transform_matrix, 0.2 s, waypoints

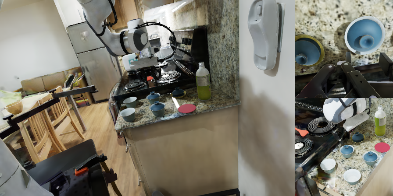R 602 369 110, 7 8 -99, -77 64 0, 50. Camera 229 -386 393, 36 85 -38, 85 -47 -23
matrix: -0.638 -0.767 0.068 0.602 -0.763 0.641 0.084 0.369 -0.108 0.002 -0.994 0.110; gripper: 0.050

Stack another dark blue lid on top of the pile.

matrix: -0.647 -0.759 0.069 0.586 -0.755 0.651 0.085 0.361 -0.109 0.003 -0.994 0.081
